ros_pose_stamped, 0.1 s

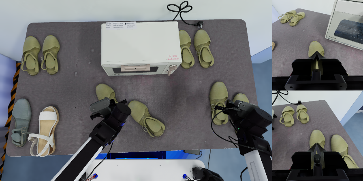R 354 -441 104, 70 -20 -69, -29 -96 -1, 0. L 381 151 105, 68 30 -67, 40 -91 0, 0. Camera 298 14 761, 18 -1 -98, -3 -100 1
right_pose: {position: {x: 0.3537, y: -0.4415, z: 0.1036}, orientation: {x: 0.909, y: -0.135, z: 0.390, w: 0.051}}
right_gripper: {position: 0.0000}
left_pose: {position: {x: 0.3807, y: 0.1508, z: 0.1046}, orientation: {x: -0.895, y: -0.189, z: -0.395, w: 0.085}}
left_gripper: {position: 0.0000}

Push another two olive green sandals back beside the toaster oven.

right_pose: {position: {x: 0.3420, y: -0.4444, z: 0.1015}, orientation: {x: 0.910, y: -0.147, z: 0.384, w: 0.057}}
left_pose: {position: {x: 0.3698, y: 0.1409, z: 0.1007}, orientation: {x: -0.896, y: -0.196, z: -0.389, w: 0.092}}
